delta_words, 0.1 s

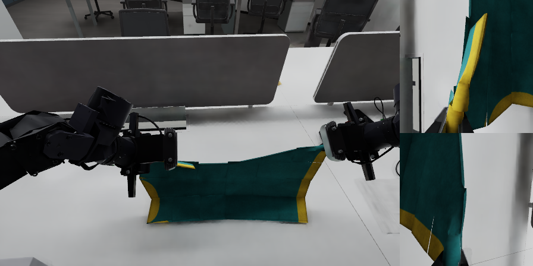R 312 382 352, -40 79 45, -12 -54 83, 12. L -108 380 318, 37 77 51, 3 54 -84, 12. Camera 621, 0 69 72, 100 0 0

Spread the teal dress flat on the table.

R left 29 up 52 near 26 tipaway 7 ccw 1 close 12 L left 18 up 51 near 22 tipaway 8 cw 2 tipleft 1 close 12
